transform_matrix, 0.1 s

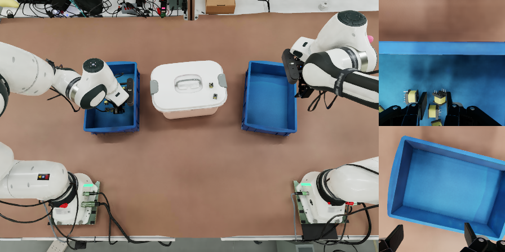R 373 -393 239, 1 0 -100, 99 11 1, 90. L 381 356 33, 0 0 -100, -100 -7 0, 33. Camera -87 23 1040, 35 0 -94, 0 -100 -1
right matrix: -0.111 0.994 0.006 0.373 0.994 0.111 -0.004 -0.393 -0.004 0.006 -1.000 0.239; gripper: 0.090
left matrix: 0.066 -0.998 -0.003 0.381 -0.998 -0.066 0.002 0.356 -0.002 0.002 -1.000 0.033; gripper: 0.033

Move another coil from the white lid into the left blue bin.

right matrix: -0.110 0.994 0.006 0.373 0.994 0.111 -0.004 -0.393 -0.004 0.005 -1.000 0.239
left matrix: 0.066 -0.998 -0.003 0.381 -0.998 -0.066 0.001 0.356 -0.001 0.003 -1.000 0.033
